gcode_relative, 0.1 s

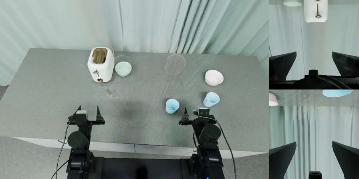R 256 -257 214, 95 3 -32, -2 100 1, 69. L 246 261 249, 100 3 -9, -3 100 2, 83. Camera -28 20 923, 49 3 -87, 2 -100 -2

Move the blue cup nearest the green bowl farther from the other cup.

T1 G91 G1 X8.8 Y2.7 Z-6.9 A0.0 B3.7 C1.0 S51.4
